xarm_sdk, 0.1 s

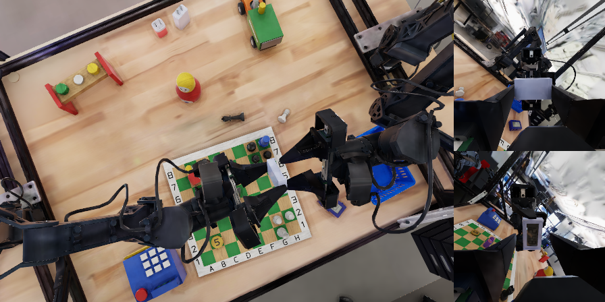R -140 -86 201, 18 98 5, 70 -16 70, 56. L -140 -60 200, 0 -99 12, -69 9 72, 58. Camera -115 16 704, 10 -5 -99, -42 -91 0
right.set_servo_cartesian([-140.3, -86.4, 201.5, 86.3, -45.7, 172.4])
right.set_gripper_position(596)
left.set_servo_cartesian([-139.9, -60.5, 199.7, 80.5, -43.4, 6.7])
left.set_gripper_position(616)

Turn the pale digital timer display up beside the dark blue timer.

right.set_servo_cartesian([-140.1, -80.6, 202.1, 86.1, -45.4, 172.6])
right.set_gripper_position(592)
left.set_servo_cartesian([-140.0, -60.4, 199.6, 80.6, -43.4, 6.7])
left.set_gripper_position(486)
